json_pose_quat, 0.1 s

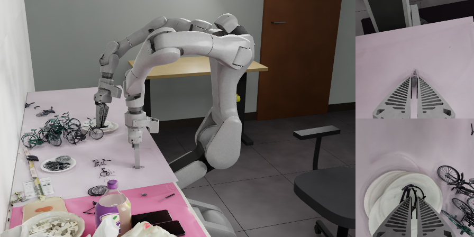R 262 -407 36, 22 28 -93, 62 69 36, 12. L 132 56 14, 0 0 -100, 11 99 0, 14. Base. Camera 326 1678 816, -21 -92 -34, -97 22 0
{"right": {"position": [0.262, -0.407, 0.036], "rotation": [0.054, 0.350, 0.919, 0.174], "gripper": 0.012}, "left": {"position": [0.132, 0.056, 0.014], "rotation": [0.001, 0.055, 0.998, -0.002], "gripper": 0.014}, "base": [0.000, 0.000, 0.000]}

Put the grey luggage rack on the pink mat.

{"right": {"position": [0.264, -0.408, 0.038], "rotation": [0.055, 0.350, 0.919, 0.174], "gripper": 0.019}, "left": {"position": [0.134, 0.057, 0.014], "rotation": [0.003, 0.057, 0.998, -0.002], "gripper": 0.004}}
